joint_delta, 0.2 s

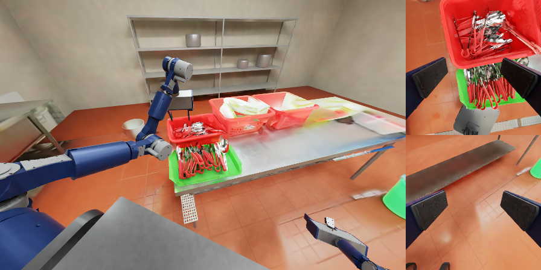R joints -102 79 102 -102 22 45 -13, 575 -397 -110, 74 -1 -67, -1 -100 0, 86. L joints -155 -99 101 -75 9 122 -34, 656 385 281, 35 16 -92, 45 -90 1, 86. Torso joints 491. Base. Head 22 36. Camera 108 21 637, 74 31 -59, 38 -93 -1

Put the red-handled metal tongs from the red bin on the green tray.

B510501489 E500500
